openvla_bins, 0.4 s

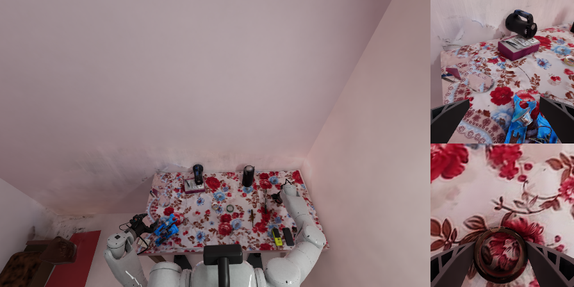R 462 407 1371, 6 39 92, 99 9 -10, 54. L -376 440 1123, 34 -17 92, 92 27 -29, 90. Camera 1300, -1 -68 -73

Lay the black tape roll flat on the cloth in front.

127 122 120 128 129 128 34 128 128 128 128 128 128 255
